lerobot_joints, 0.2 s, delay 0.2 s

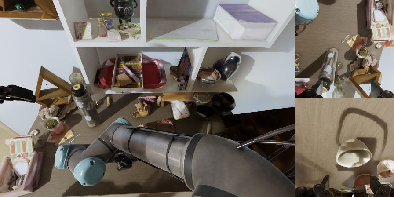R joints 141 -63 103 -97 -130 138, 323 34 82, 25 -73 -64, 96 29 5, 77. L joints 73 -126 112 -102 -82 -15, 374 369 423, 45 0 -89, 0 100 1, 87. Camera 81 -3 765, 64 -5 -76, -5 -100 3
{"right_j1.pos": 141.1, "right_j2.pos": -63.3, "right_j3.pos": 102.8, "right_j4.pos": -96.8, "right_j5.pos": -130.3, "right_j6.pos": 138.3, "right_grip.pos": 88, "left_j1.pos": 73.1, "left_j2.pos": -125.5, "left_j3.pos": 111.7, "left_j4.pos": -102.1, "left_j5.pos": -82.3, "left_j6.pos": -14.7, "left_grip.pos": 100}

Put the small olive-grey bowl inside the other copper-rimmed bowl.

{"right_j1.pos": 134.5, "right_j2.pos": -86.9, "right_j3.pos": 127.9, "right_j4.pos": -136.4, "right_j5.pos": -110.3, "right_j6.pos": 115.3, "right_grip.pos": 30, "left_j1.pos": 73.1, "left_j2.pos": -125.5, "left_j3.pos": 111.7, "left_j4.pos": -102.1, "left_j5.pos": -82.3, "left_j6.pos": -14.7, "left_grip.pos": 100}
